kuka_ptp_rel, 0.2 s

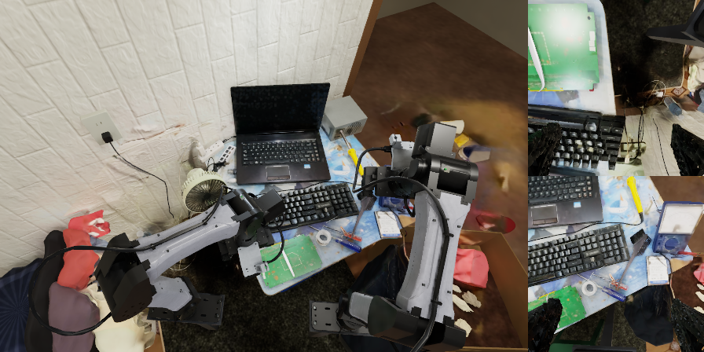R joints -13 76 98 -85 -7 -12, 267 -267 310, 46 3 -89, 2 -100 -3, 94. L joints -49 79 63 -74 -1 107, 146 67 128, 0 2 -100, -39 92 2, 93. Camera -103 9 898, 54 3 -84, 6 -100 1

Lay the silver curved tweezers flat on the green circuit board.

L: PTP_REL {A1 -0.11, A2 0.06, A3 0.13, A4 -0.05, A5 0.00, A6 -0.08}
L: GRIP(93.5)
